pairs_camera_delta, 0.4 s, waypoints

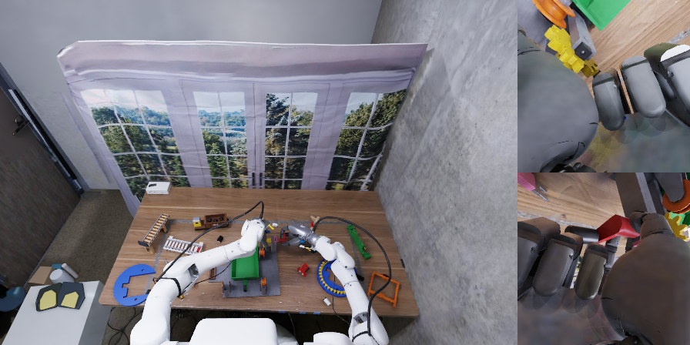R 117 339 1353, -50 64 59, 4 70 -72, 16, tips -68 -149 224, -68 -174 226, -35 -148 128, -15 -150 123, 1 -156 117. L 23 343 1345, -12 86 50, -9 -51 85, 93, tips -70 118 219, -73 229 218, -27 155 120, -5 155 118, 13 161 109. Camera 1312, -1 -70 -71

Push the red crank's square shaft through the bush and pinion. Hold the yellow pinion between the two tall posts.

R: position x=-7 y=+0 z=+0 rotation rx=+3.3 ry=+0.3 rz=-0.4 grip=-16 thumb thumb_x=+0 thumb_y=+0 thumb_z=+0 index index_x=+0 index_y=+0 index_z=+0 | L: position x=-3 y=+1 z=+2 rotation rx=-0.1 ry=-0.4 rz=+0.3 grip=+2 little little_x=+0 little_y=+0 little_z=+0
